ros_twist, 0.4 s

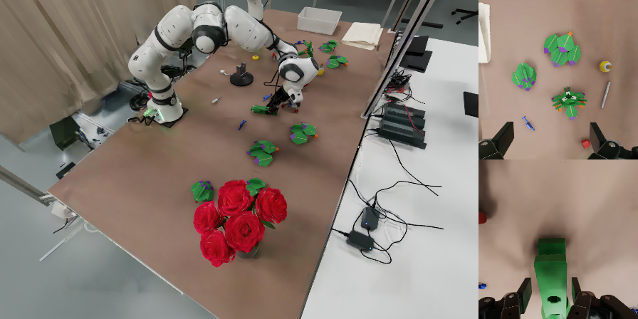R 484 -241 26, -52 -19 -83, 34 -94 0, 52. L 567 487 438, 2 -3 -100, 2 -100 4, 88. Camera 859 -1159 866, -32 51 -80, 86 50 -3

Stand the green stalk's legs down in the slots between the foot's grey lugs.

right_twist: {linear: {x: -0.004, y: -0.001, z: -0.004}, angular: {x: 0.00, y: 0.00, z: 0.00}}
right_gripper: {position: 0.053}
left_twist: {linear: {x: 0.000, y: 0.000, z: 0.000}, angular: {x: 0.00, y: 0.00, z: 0.00}}
left_gripper: {position: 0.088}
